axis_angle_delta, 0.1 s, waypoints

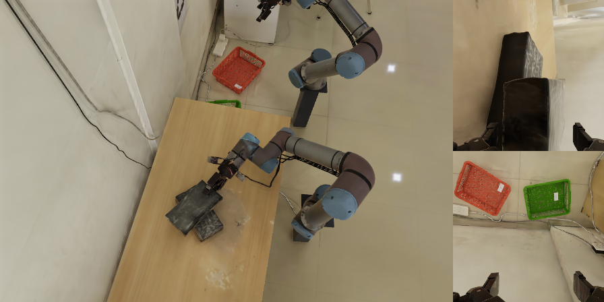R 373 -475 903, 49 0 -87, 3 100 1, 88. L 544 489 796, 57 75 -34, 21 27 94, 88. Camera 429 1062 2343, 3 -45 -89, -100 -8 1

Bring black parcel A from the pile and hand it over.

left position: 0.5 0.8 0.9; rotation: -0.97 -0.24 0.05 0.4; gripper: 8.1
